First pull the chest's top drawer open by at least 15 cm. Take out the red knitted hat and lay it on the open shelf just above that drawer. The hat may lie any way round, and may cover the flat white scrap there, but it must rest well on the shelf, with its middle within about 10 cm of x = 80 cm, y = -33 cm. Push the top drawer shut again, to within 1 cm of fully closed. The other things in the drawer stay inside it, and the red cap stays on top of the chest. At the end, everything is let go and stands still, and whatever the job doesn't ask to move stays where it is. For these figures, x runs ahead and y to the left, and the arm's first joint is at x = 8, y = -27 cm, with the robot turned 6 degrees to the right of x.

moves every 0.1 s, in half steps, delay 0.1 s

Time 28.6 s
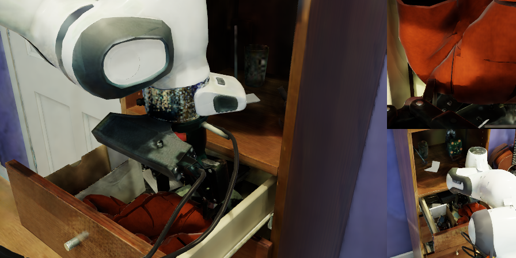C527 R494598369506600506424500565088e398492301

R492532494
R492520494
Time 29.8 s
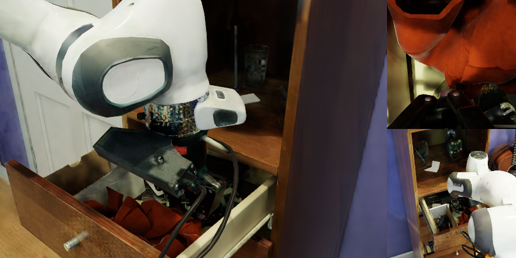C527 R495602369507600507424501565043e399492301

R489512499
R489512499
R489512499
R489512499
R488492501500500500490
R488472503502500500490
R487436505507500494490
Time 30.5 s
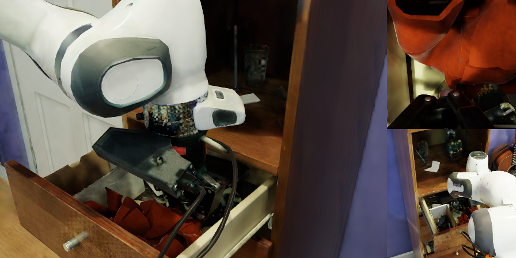C527 R494602369507599507424500565043e399492301

R489400507512500491490
R490368509516500488490
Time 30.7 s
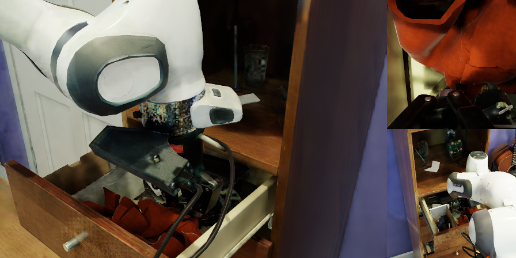C527 R494600369508599508424500565043e397491300

R488350509517502487490
R480346509519502485490
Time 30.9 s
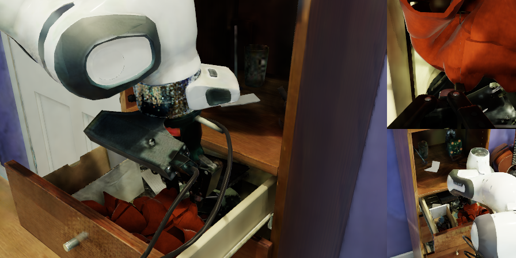C527 R494592370511599513424501565043e394491296

R477346514522504482490
R472340521531506474490
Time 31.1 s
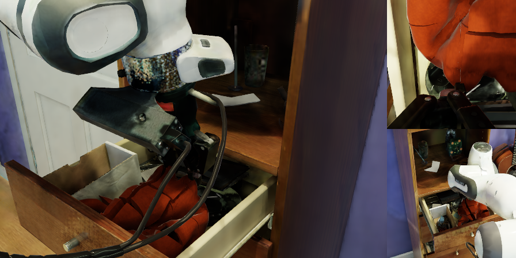C527 R494582371516597518423501564043e389491292

R465334525537510468490
R464328530542512463490
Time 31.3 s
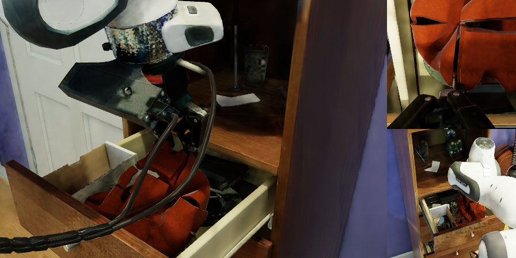C527 R492571373521595524424501564043e383491287

R460326531546514460490
R462340528544514462490
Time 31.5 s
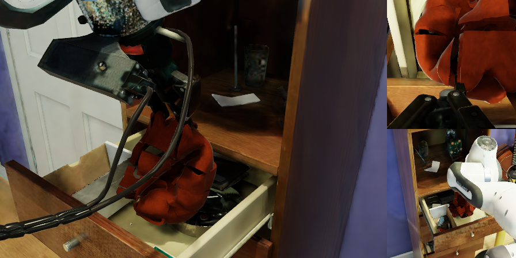C527 R490560376531589533425501566043e377492281

R465354525541512465490
R473386517531510474490
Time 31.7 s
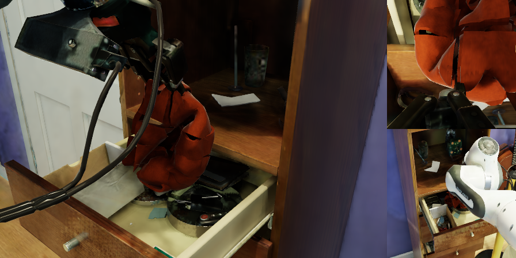C527 R488549378540582542426501568043e371495276

R481410513524510480490
R492438508516508488490
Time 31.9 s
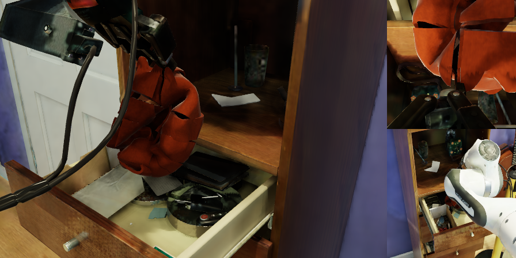C527 R485542379545576547427501569043e366496272

R499458504511506493490
R503468503507506496490
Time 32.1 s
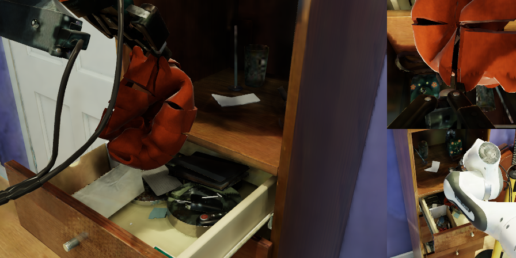C527 R484539380548573549428501569043e365497271

R505472505505506497490
R505470505505506497490
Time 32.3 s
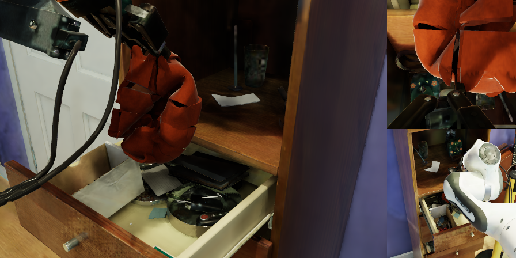C527 R484539380548573549428500569043e364498271

R505470503505506497490
R505472503
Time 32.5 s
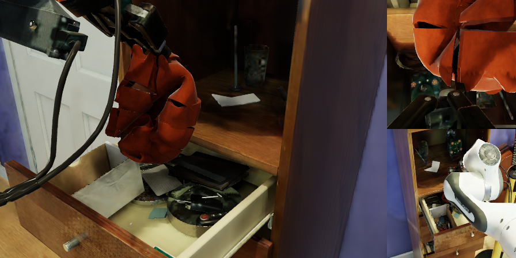C527 R484538380548572550428500570043e364498270

R504478501
R506486500
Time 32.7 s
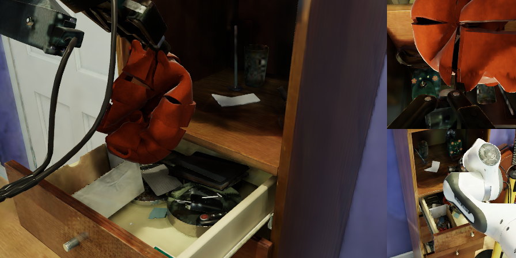C527 R484537380549571550429499571043e364498270

R506494499
R504500499
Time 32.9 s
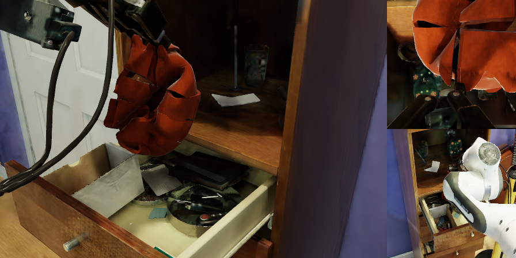C527 R484535380550570550430499571043e363498271

hold
hold
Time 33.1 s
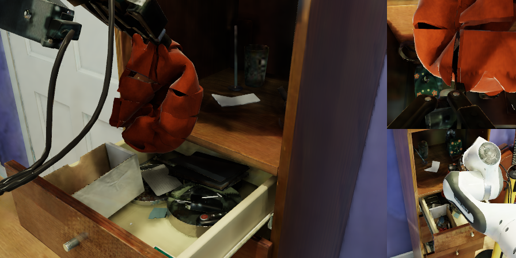C527 R484535380551570550430499571043e363498271

hold
hold
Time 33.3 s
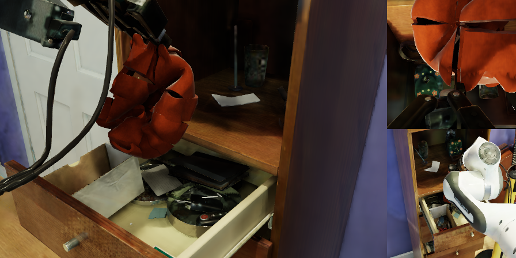C527 R484535380551570550430500571043e363498271

hold
R515500519501498498490
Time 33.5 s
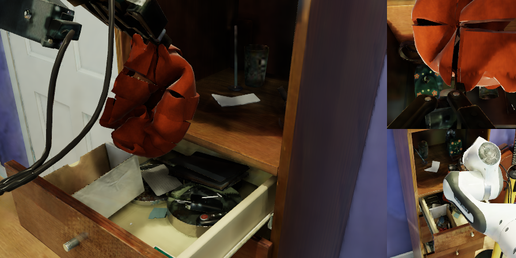C527 R484535380551570550430500571043e363498271

R527496534506498492490
R552488569515498484490
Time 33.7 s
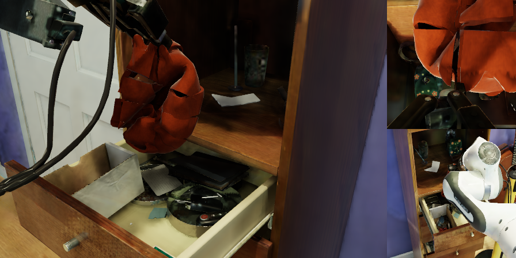C527 R485535381551570550430500571043e364497271

R572484599521498478490
R590492628525498475490
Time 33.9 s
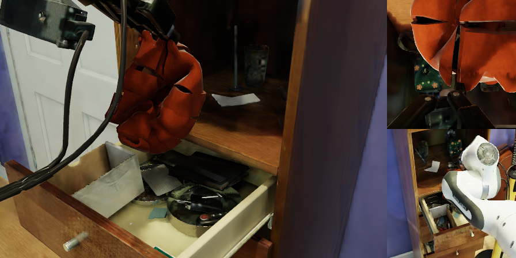C527 R489534385554566553430500571043e366496274

R603500647527498475490
R610522652524498480490
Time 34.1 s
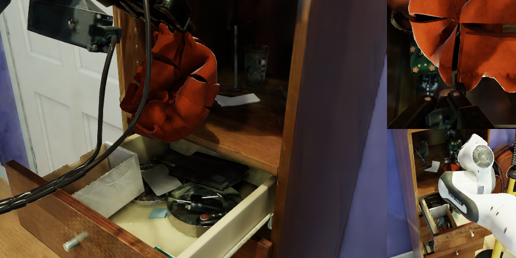C527 R495533393558559556430501571043e373493280

R612538649519500485490
R604558635509500494490
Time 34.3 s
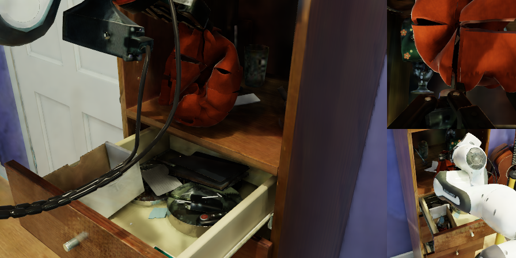C527 R502535403561553560429501571043e382491288

R596568620502500501490
R582570603497500505490
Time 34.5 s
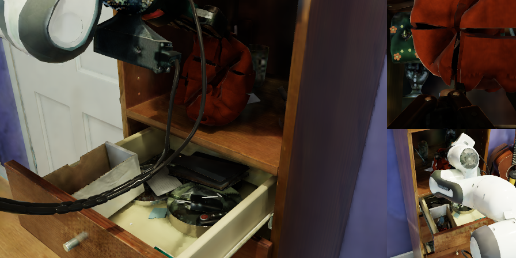C527 R509540412561551560430501571043e391491297

R572572591496500507490
R556574577492500508490
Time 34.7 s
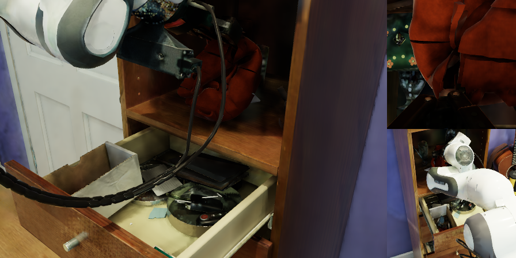C527 R515544419561552560430500571043e398492305

R543582563488498511490
R534584553487498514490
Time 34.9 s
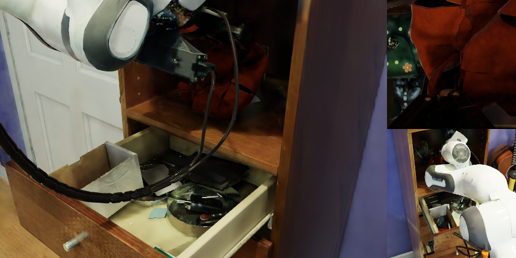C527 R519549424560554559430500571043e403494310

R530578546485498514490
R526568539485498514490
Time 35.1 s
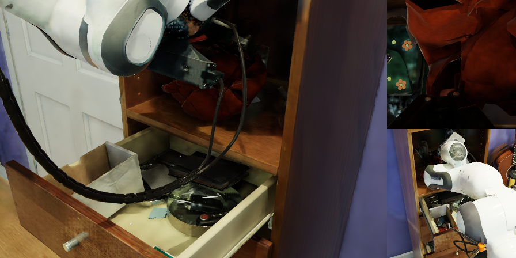C527 R522555428558558558430499571043e407496314

R525552535488500511490
R517530525491500506490
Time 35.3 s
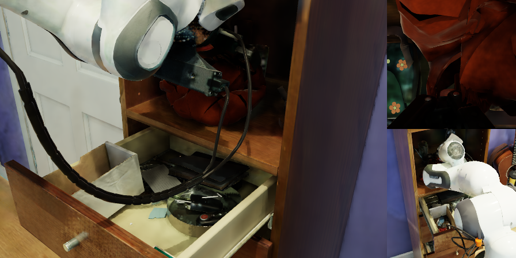C527 R524561430556562556430499571043e410497318

R508514516495498503490
R502506508
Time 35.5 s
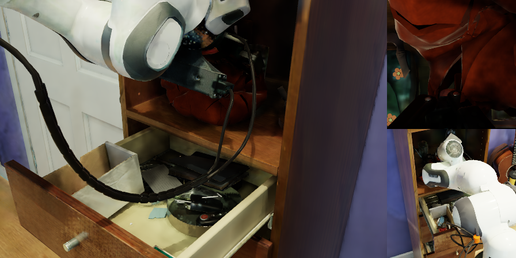C527 R526563432555563555430499571043e412499320

hold
R496498501
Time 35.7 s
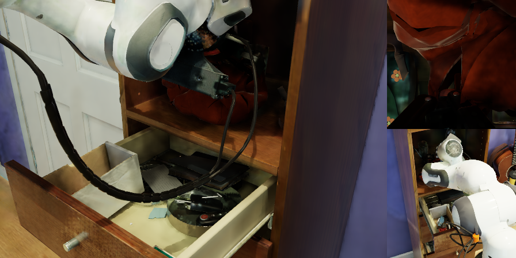C527 R526564432555564555430499571043e413499320

R496498501
R496498501
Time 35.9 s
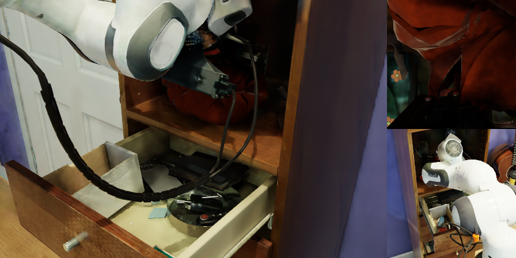C527 R526564432554564554430499571043e413499320

R496498501
hold
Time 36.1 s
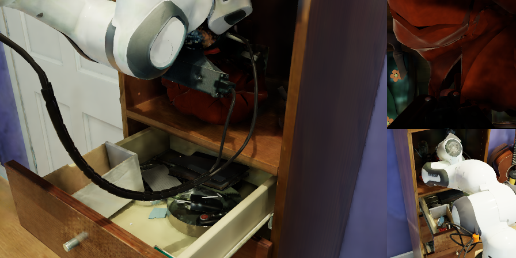C527 R526564433554564554430499571043e413499320

hold
R498500499498500499527
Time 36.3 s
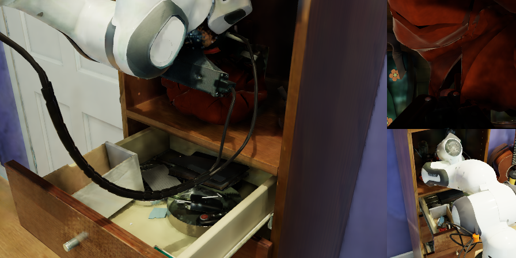C527 R526563433554564554430499571043e413499320

R498500499498500499527
R498500499500500498527
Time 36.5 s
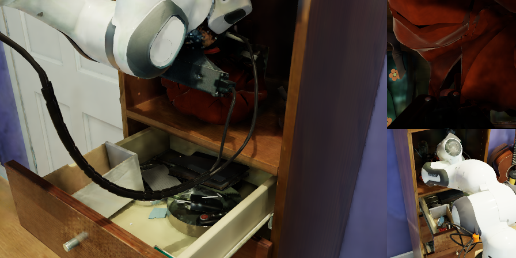C527 R526564433554564554429500571047e413499320

R499500496500500500520
R499500496500502500511
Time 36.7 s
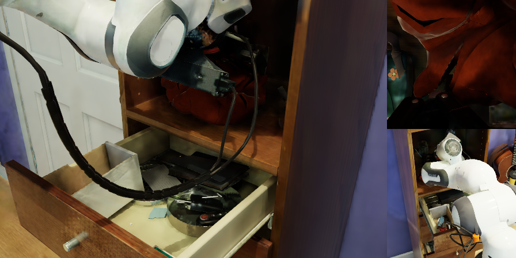C527 R526564433554564554429500571063e413499320

hold
hold
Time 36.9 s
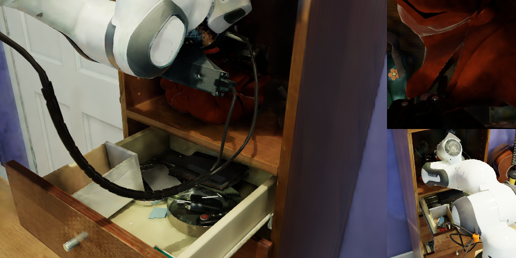C527 R526564433554564554429500570070e413499320

hold
hold
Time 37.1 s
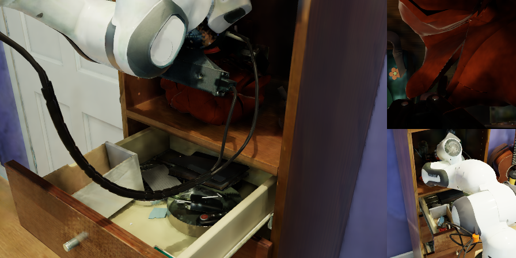C527 R526563433554564554429501570070e413499320

hold
hold
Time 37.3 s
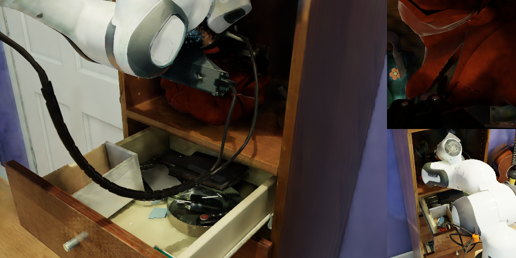C527 R526563433554564554429500571070e413499320

hold
hold
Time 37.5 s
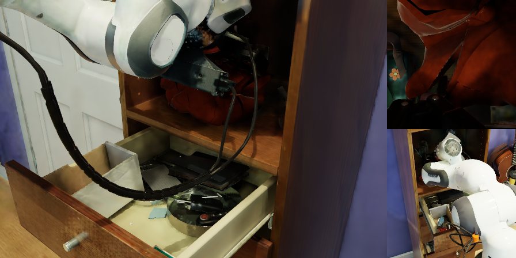C527 R526563433554564554430500571070e413499320

R489488488502500500500
R478476479503500497500
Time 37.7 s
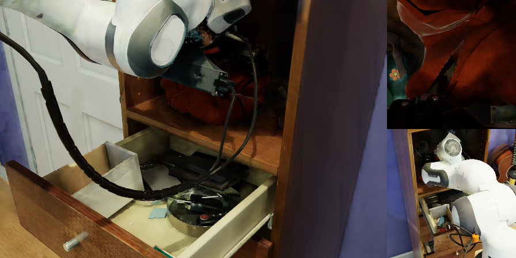C527 R526563433554564554430500571070e413499320

R459454459505500495500
R442436442508500492500
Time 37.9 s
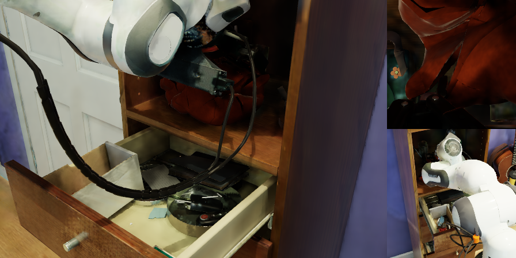C527 R525562432555564554430500571070e412498319

R425426416508500492500
R409422393505498495500
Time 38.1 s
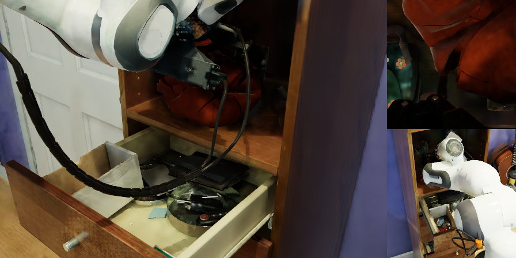C527 R522557428556563555430500571070e408496315

R398438373500498500500
R389456363495496503500
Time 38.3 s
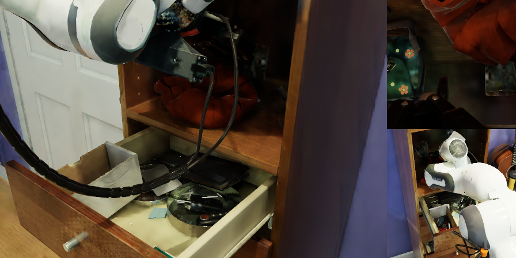C527 R516551422557561555430500572070e401493308

R382486359490490509500
R379504361486486512500
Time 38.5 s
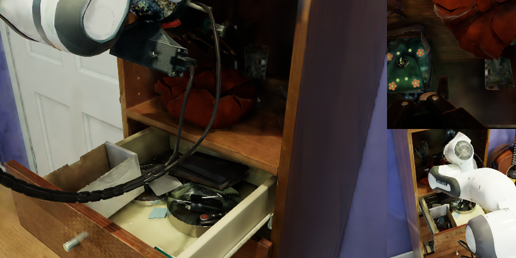C527 R510547412556562555430500572070e393491299

R387516378486484512500
R397518394488484509500
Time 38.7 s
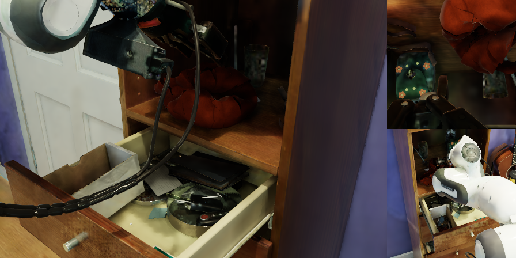C527 R502548402553566553429500571070e386491290

R418514422491486506500
R436510444495486503500
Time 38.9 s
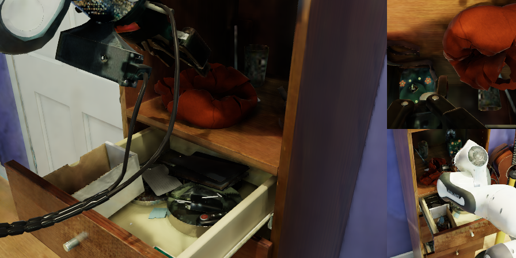C527 R495549394549569552427500569070e380492282

R461504469499490502500
R478502487500492500500
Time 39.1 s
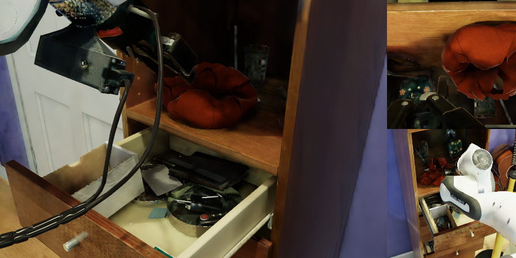C527 R491550389548571552426500568070e376493277

R491498498500492500500
R497498505500492498500
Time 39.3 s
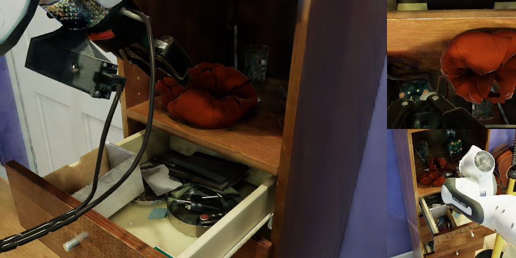C527 R489550388547571552426499567070e375494275

R500496506500494498500
R501494506500494498500
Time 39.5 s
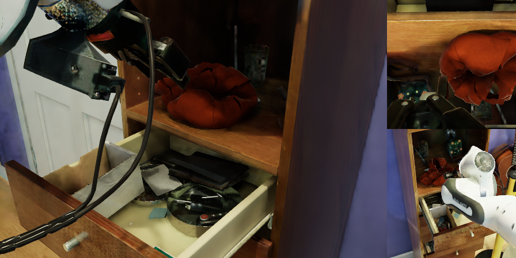C527 R489550388546571553425499567070e375494275

R501494506
R501494504
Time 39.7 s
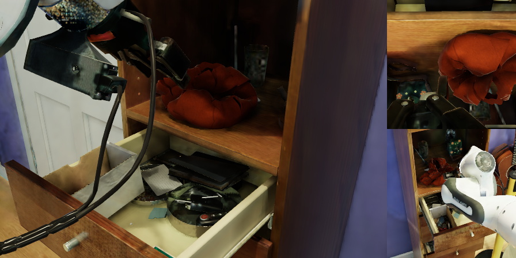C527 R488550388546571553425499566070e375494275

R503494503
R503494503
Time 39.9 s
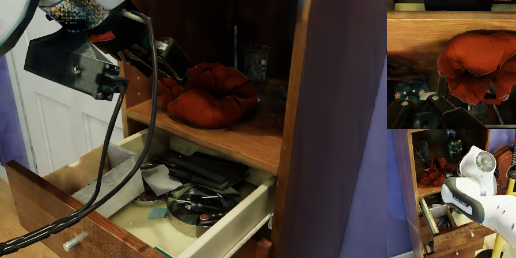C527 R488550388546571554424500565070e375494275

R503494503
R501496504
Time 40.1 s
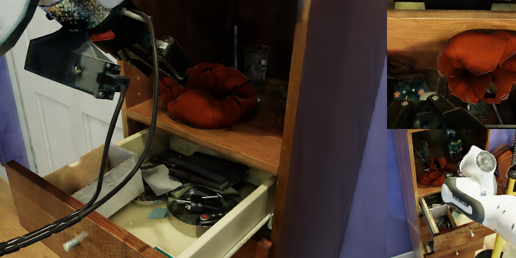C527 R489550388546571554424500565070e375494275

hold
hold
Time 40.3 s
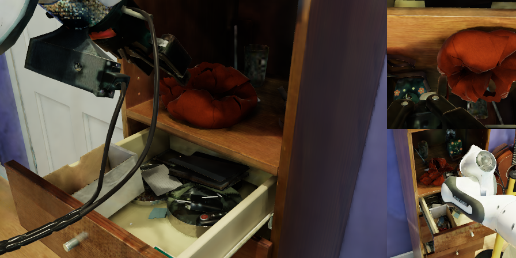C527 R489550388546571554424500565070e375494275

hold
R502502500
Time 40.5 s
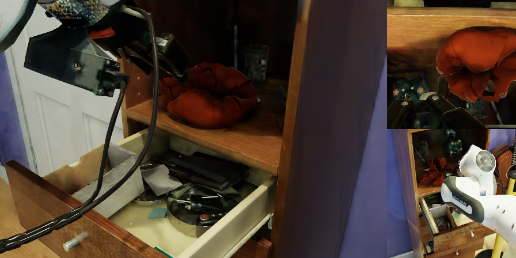C527 R488549388546571554424500564070e375494275

R504502499
R504502499
R504502499
R504502499
R504502499
R490508484497502503494
R478514469493502506494
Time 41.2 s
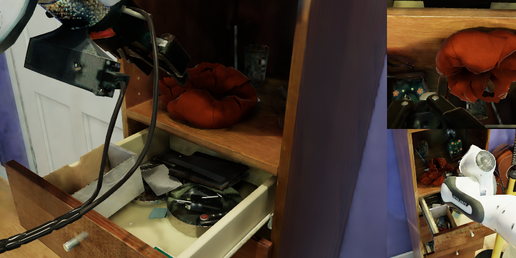C527 R488550388545571554424500564069e375494275

R449524437488502511483
R426528409485500514488
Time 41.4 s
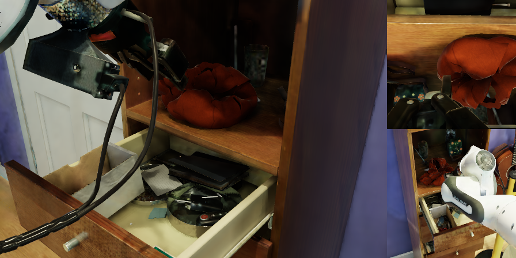C527 R488552387544573552424500565063e374494274

R399536379479500516475
R380542361477500516484
